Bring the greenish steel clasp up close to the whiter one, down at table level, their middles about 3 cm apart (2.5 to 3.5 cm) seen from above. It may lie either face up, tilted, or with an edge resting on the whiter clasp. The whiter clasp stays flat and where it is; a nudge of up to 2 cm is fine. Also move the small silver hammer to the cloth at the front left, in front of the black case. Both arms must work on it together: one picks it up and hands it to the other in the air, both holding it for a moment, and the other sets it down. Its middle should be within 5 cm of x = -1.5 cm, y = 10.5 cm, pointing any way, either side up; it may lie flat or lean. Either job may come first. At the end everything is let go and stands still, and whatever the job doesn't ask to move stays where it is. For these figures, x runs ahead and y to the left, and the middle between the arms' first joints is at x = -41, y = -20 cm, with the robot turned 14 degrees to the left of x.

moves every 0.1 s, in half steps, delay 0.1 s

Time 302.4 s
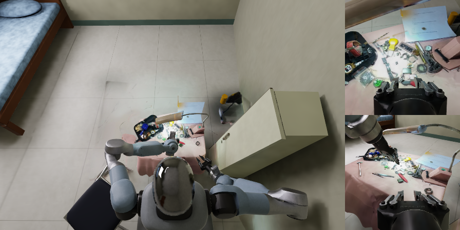C559 R542828364457553573585495553026e637732275 L499842407507582557599501486038e410752346

L504486496
L500494503
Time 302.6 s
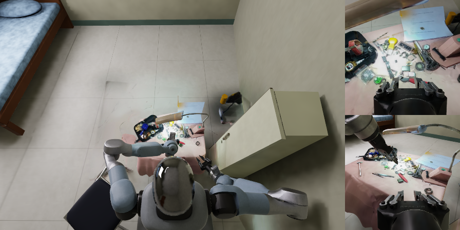C559 R542828364457553573585495553026e637732275 L499840405508582557599501486038e408751345

L500496503
L500496503
L501496504
L501496504
hold
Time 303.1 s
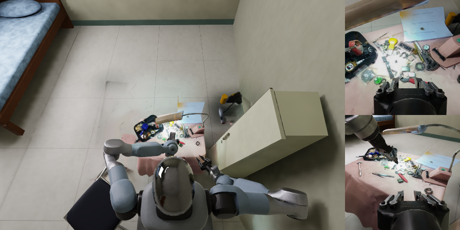C559 R542828364457553573585495553026e637732275 L499840406508581557599501486038e408751345

hold
hold
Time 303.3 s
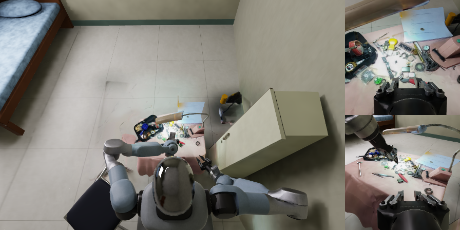C559 R542828364457553573585495553026e637732275 L499840406508581558599501486038e408751345

hold
hold
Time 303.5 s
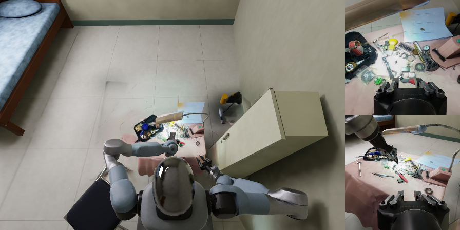C559 R542828364457553573585495553026e637732275 L499840406508581558599501486038e408751345

hold
hold
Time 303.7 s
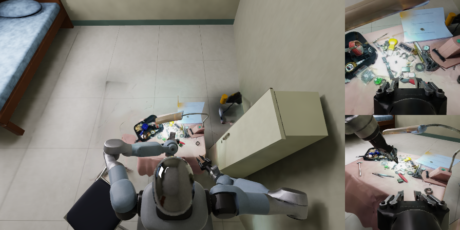C559 R542828364457553573585495553026e637732275 L499840406508581558599501486038e408751345

hold
hold
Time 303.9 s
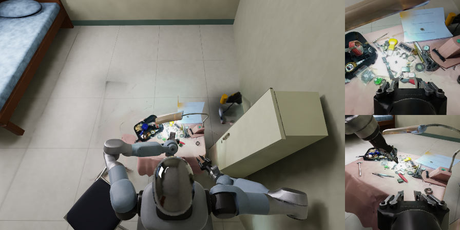C559 R542828364457553573585495553026e637732275 L499840406508581558599501486038e408751345

hold
hold
